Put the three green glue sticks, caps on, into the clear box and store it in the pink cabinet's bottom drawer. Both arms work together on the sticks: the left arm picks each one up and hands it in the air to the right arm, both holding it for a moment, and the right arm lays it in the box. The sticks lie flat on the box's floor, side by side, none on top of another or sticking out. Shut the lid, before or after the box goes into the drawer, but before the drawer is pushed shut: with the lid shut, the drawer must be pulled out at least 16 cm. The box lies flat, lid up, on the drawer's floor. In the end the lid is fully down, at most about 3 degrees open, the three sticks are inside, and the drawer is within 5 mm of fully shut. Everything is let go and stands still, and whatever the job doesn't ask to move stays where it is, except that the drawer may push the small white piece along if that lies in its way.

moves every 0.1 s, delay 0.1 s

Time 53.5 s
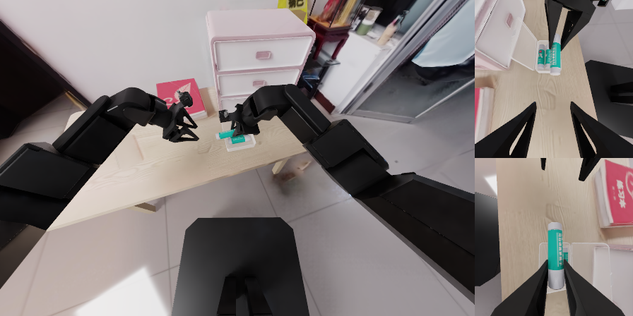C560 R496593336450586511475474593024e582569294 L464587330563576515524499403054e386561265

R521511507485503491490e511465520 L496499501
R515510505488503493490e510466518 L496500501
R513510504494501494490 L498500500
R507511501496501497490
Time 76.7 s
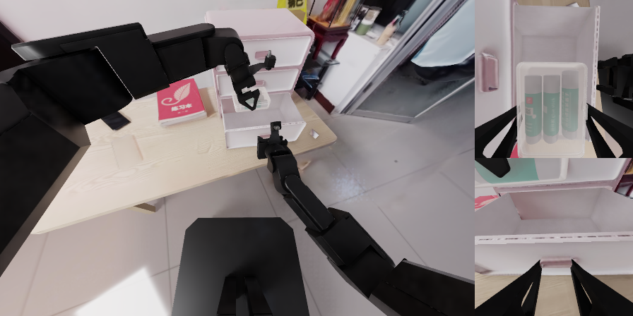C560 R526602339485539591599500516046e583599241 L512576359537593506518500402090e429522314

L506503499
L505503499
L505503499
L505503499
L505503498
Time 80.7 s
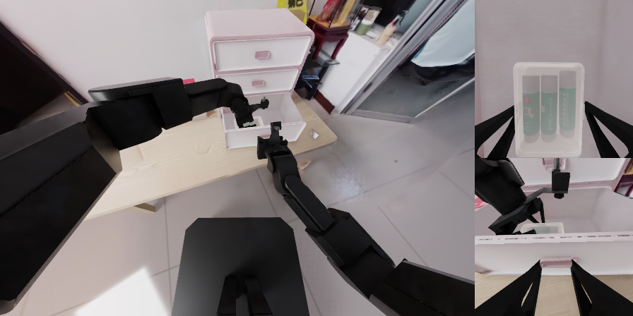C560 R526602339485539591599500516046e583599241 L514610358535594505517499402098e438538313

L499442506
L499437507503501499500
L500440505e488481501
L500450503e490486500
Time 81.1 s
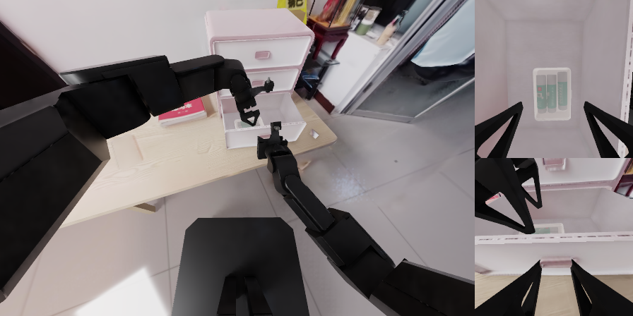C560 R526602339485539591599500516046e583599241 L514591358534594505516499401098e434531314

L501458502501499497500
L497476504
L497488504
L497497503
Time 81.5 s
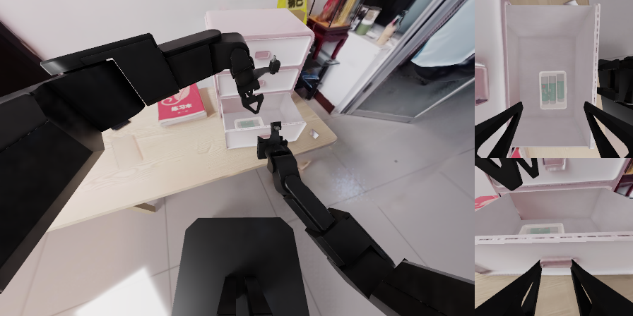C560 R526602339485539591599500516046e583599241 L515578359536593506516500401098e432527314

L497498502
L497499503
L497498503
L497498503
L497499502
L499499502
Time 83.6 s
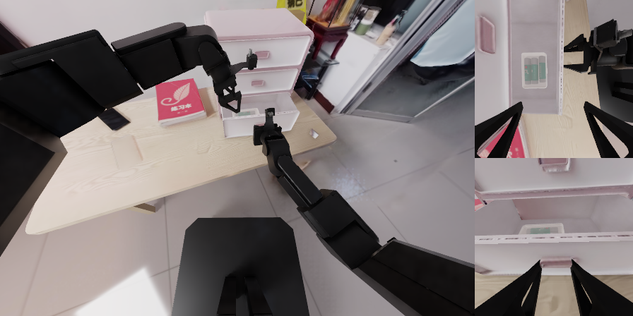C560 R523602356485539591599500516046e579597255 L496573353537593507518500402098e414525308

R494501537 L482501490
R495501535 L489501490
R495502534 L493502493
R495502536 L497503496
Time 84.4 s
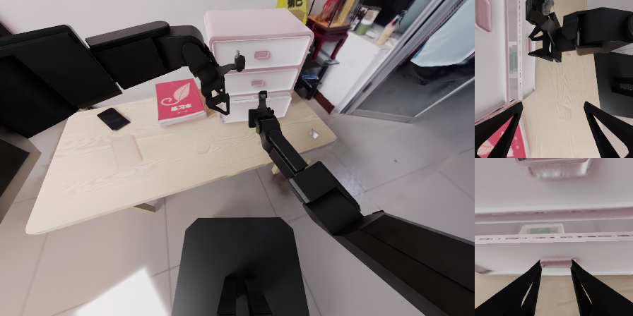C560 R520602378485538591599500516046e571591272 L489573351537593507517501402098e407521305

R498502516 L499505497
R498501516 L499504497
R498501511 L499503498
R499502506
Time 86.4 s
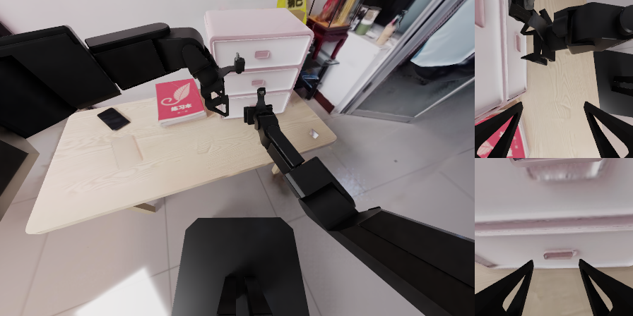C560 R519602380485539591599501516075e569591274 L489574350536593507517500401098e407521305

R500494488
R498495491 Le501495501
R499496491 Le501495501
R499497490 L499499502
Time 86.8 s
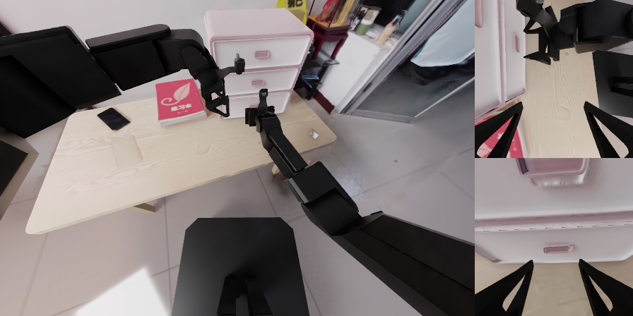C560 R520600377485539591599501515075e571592271 L489574350537593506517500401098e407521305

R500497489 L500497502
R499498489 L501498502
R499497492 L500499501
R498497495
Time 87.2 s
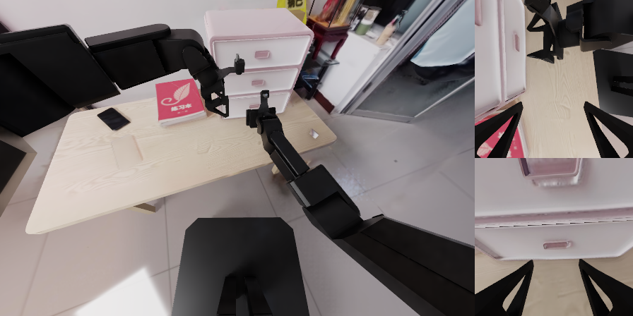C560 R521600374486539591599501515075e572593269 L489574350536593506517500401098e407520305

R498498496
R497498497
R497498497
R497498497
R497500497
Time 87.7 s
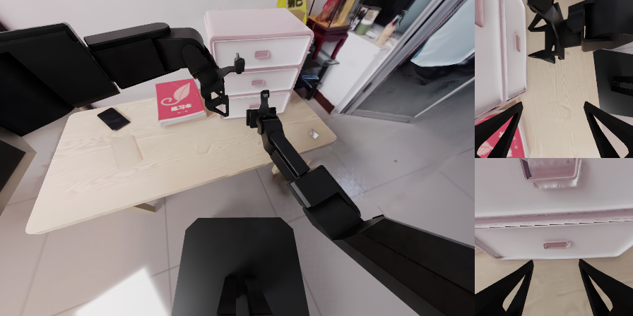C560 R521599374486538591599501515075e572593269 L489574350536593506517500401098e407520305

R498501497
R499501498
hold
hold
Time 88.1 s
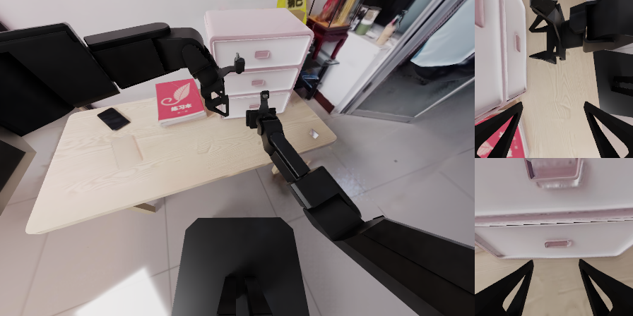C560 R521599373485538591599501516075e572593268 L489574350536593507517500401098e407520305

hold
hold
hold
hold
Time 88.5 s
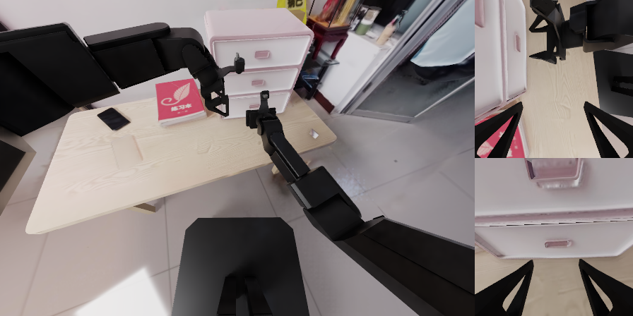C560 R521599373485538591599501516075e572593268 L489574350536593507517500401098e407520305

hold
hold
hold
hold
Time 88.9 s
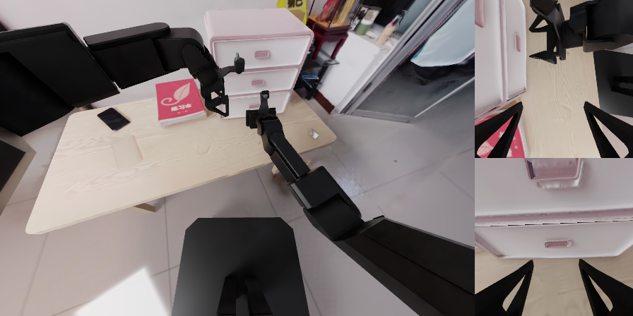C560 R521599373485538591599501516075e572593268 L489574350536593507517500401098e407520305

hold
hold
hold
hold
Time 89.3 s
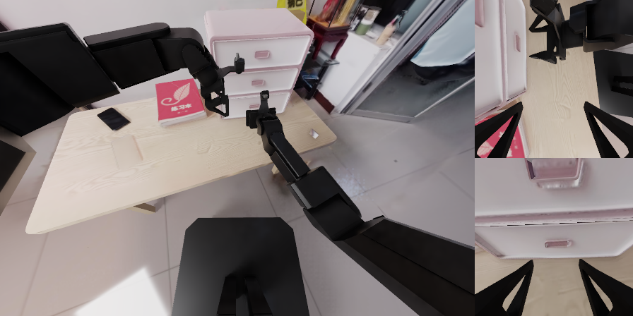C560 R521599373485538591599501516075e572593268 L489574350536593507517500401098e407520305

done
